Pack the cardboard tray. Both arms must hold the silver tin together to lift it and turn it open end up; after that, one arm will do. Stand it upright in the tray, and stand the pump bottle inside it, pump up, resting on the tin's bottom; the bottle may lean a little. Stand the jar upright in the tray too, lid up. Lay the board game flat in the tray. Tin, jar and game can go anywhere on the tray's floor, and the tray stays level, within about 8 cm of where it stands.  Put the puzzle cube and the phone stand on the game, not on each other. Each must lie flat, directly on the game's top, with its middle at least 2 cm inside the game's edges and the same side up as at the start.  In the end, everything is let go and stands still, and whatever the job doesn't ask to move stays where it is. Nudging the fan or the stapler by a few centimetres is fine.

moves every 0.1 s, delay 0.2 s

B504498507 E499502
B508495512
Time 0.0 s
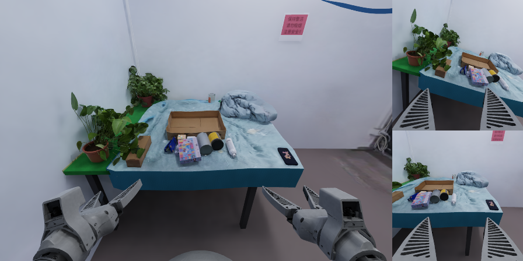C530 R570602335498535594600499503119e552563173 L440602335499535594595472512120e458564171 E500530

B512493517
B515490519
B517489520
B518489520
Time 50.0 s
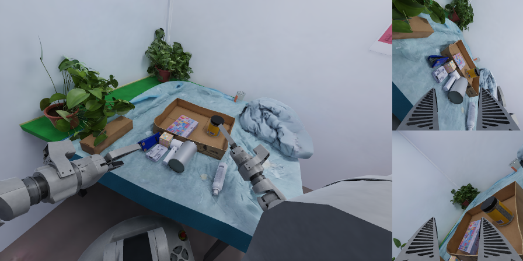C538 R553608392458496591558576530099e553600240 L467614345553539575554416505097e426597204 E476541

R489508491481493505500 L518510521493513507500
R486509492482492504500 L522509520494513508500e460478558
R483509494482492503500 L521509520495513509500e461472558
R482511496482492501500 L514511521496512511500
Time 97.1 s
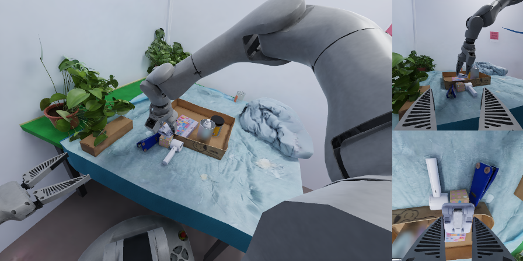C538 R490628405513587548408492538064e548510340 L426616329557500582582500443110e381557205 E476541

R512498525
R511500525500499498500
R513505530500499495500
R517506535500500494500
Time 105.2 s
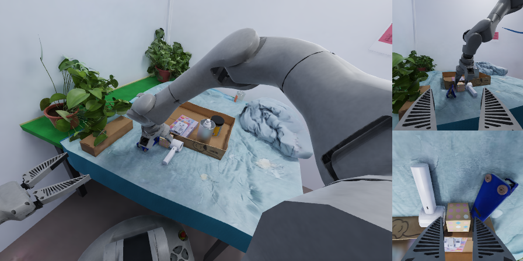C538 R486646403520582554406500535068e535526339 L426616329557500582582500443110e381557205 E476541

R500501501500499500489
R500501501500499500489
R500501501500499500489
R500501501500499500489
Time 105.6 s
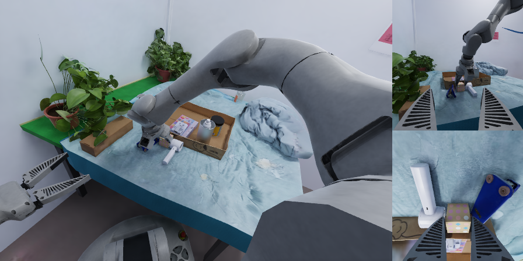C538 R486646404520582554406500534056e535527339 L426616329557500582582500443110e381557205 E476541

R500501501500499500495
R500501501500499500495
R499491498500499500495
R498481495500499500505
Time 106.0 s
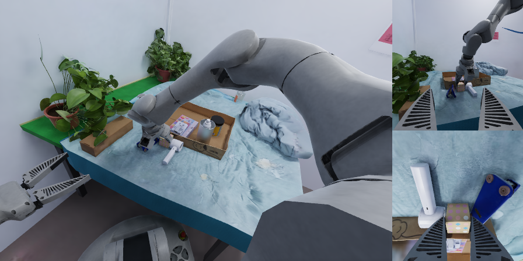C538 R486646404520582554406500534056e535525339 L426616329557500582582500443110e381557205 E476541

R497465495
R498454496502501500500
R499450501
R499453504
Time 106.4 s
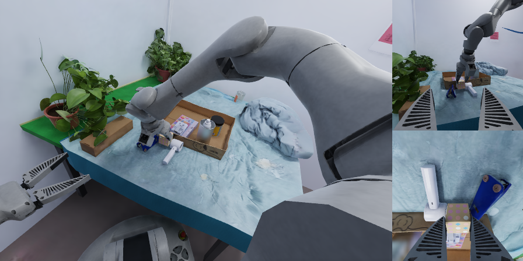C538 R485635400520582554406501534056e537518339 L426616329557500582582500443110e381557205 E476541

R500465504
R500477502
R500489501
R500496501
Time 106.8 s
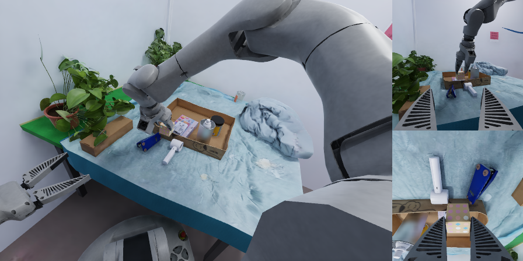C538 R485621401520581555406500534056e538509339 L426616329557500582582500443110e381557205 E476541

hold
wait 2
R506501509501503502500
R512501519501506503500
R519502528502508505500
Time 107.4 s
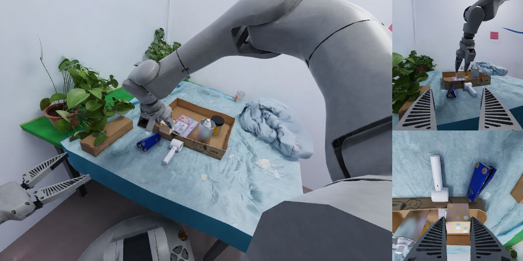C538 R485620402520581555406499535056e540508339 L426616329557500582582500443110e381557205 E476541

R522504531502508506500
R522505529502508505500
R522504530501508504500
R522505531501507504500
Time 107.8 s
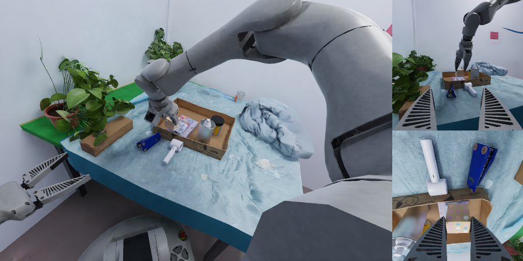C538 R492620414520581555411491544056e545510340 L426616329557500582582500443110e381557205 E476541

R521505532501506504500
R521506531501503501500
R520505533501501498500
R518504533501500497500
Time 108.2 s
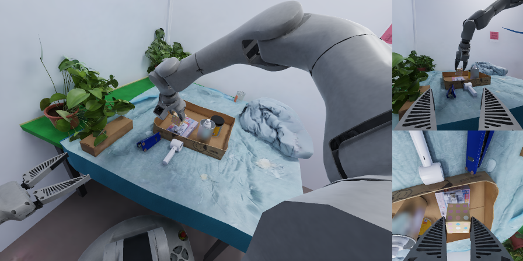C538 R500621426520581555415487551056e548514340 L426616329557500582582500443110e381557205 E476541

R515504534501497495500
R515504535500494492500
R513504533500493491500
R514507531500489492500
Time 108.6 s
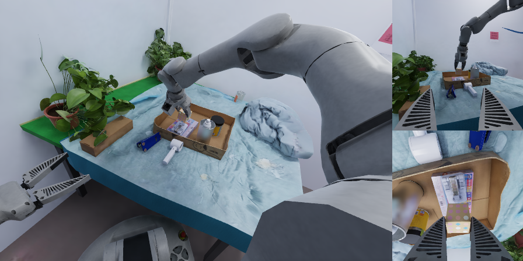C538 R507622439524579556413492548056e547519341 L426616329557500582582500443110e381557205 E476541

R514511527499487493500
R512509518499491496500
R506513507499495498500
R503518501
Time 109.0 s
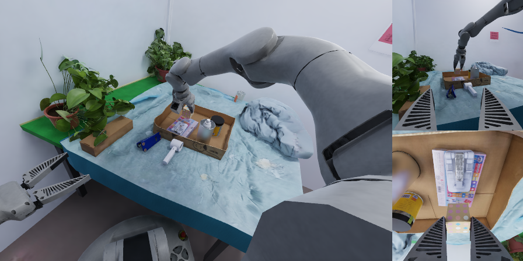C538 R512624450522578559407500536056e545525340 L426616329557500582582500443110e381557205 E476541

R504519499
R502516499500498500500
R502512501
R503510501
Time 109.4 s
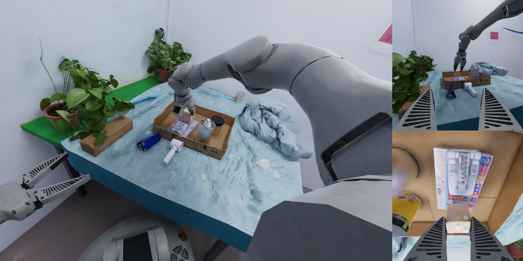C538 R512630450521578559406500533056e545528340 L426616329557500582582500443110e381557205 E476541

R503508502
R502506502
R502506501
R502507501500499500500e504508499
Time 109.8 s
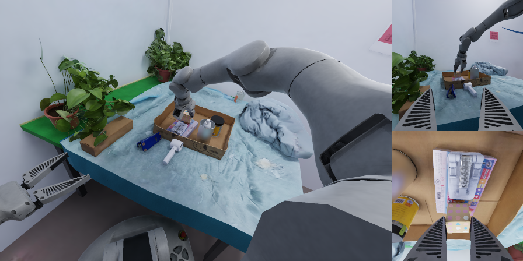C538 R512633450520579558406500533056e545530340 L426616329557500582582500443110e381557205 E476541

R502506502e504508499
R505506500
R503504500
R502501501
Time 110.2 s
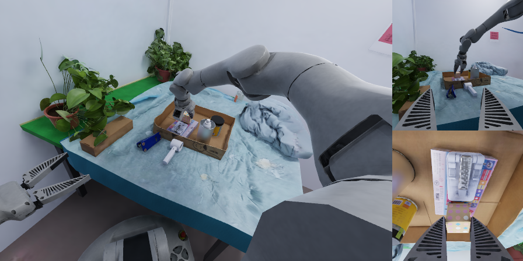C538 R512635450519579559405499532056e546532340 L426616329557500582582500443110e381557205 E476541

R501501500
hold
hold
hold
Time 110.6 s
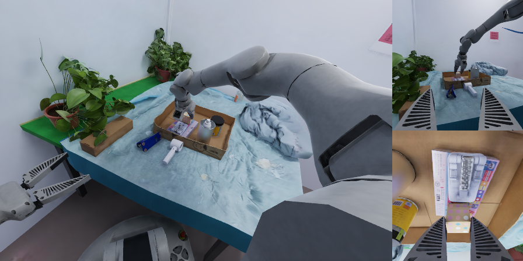C538 R512635450520579558405500532056e546532340 L426616329557500582582500443110e381557205 E476541

hold
R501500501500500500517
R501500501500500500517
R500500500500500500512
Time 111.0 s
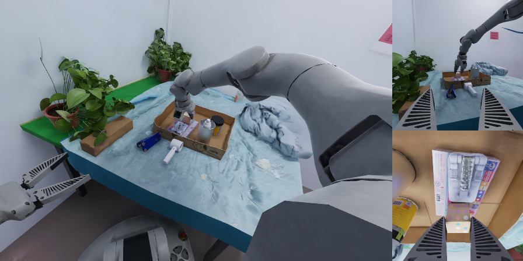C538 R513635450520579559405500532061e546532340 L426616329557500582582500443110e381557205 E476541

hold
hold
hold
hold
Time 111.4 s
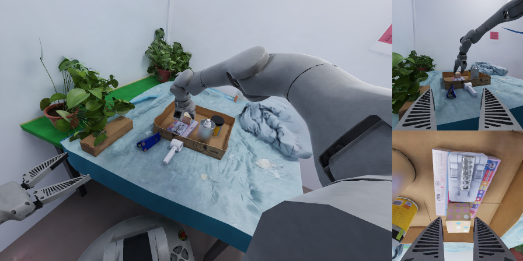C538 R513635450520579559405500532072e547531340 L426616329557500582582500443110e381557205 E476541

R499488497
R498476494
R498456494
R498445493
R498438494
R498437494
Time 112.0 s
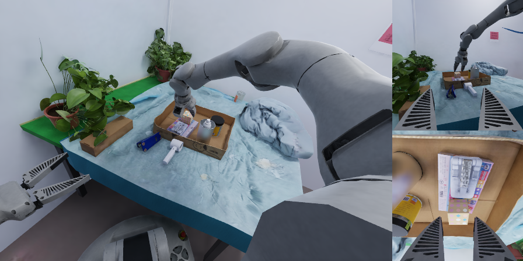C538 R511622446520579558405501531072e550521340 L426616329557500582582500443110e381557205 E476541

R498443495
R497450494e513476496
R498464495e510485497
R501477498
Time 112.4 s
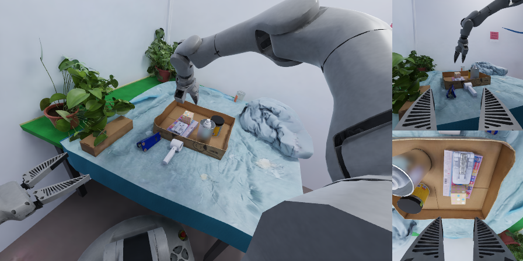C538 R510601443520579559405500532072e554508340 L426616329557500582582500443110e381557205 E476541

R501489499
R499495499
hold
hold
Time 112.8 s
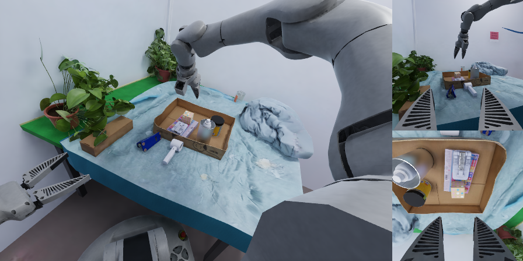C538 R510595443520578559405500532072e556505339 L426616329557500582582500443110e381557205 E476541

hold
hold
hold
hold
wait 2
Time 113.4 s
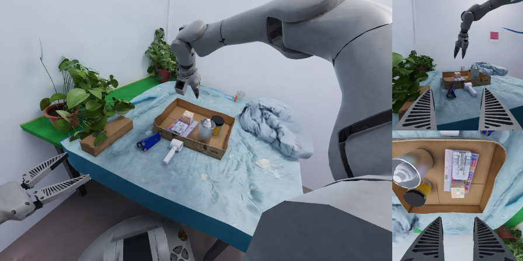C538 R510595443520578559405500532072e556505339 L426616329557500582582500443110e381557205 E476541

hold
hold
hold
hold
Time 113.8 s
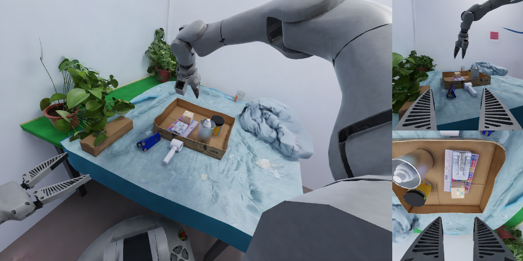C538 R510595442520579559405500532072e556505339 L426616329557500582582500443110e381557205 E476541

hold
hold
hold
hold
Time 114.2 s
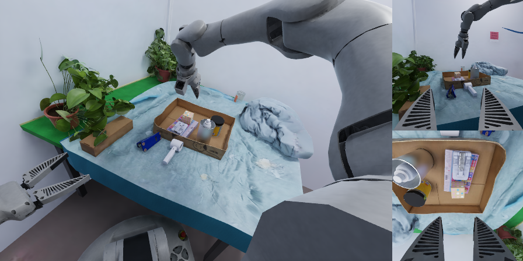C538 R510595442520579559405500532072e556505339 L426616329557500582582500443110e381557205 E476541

done
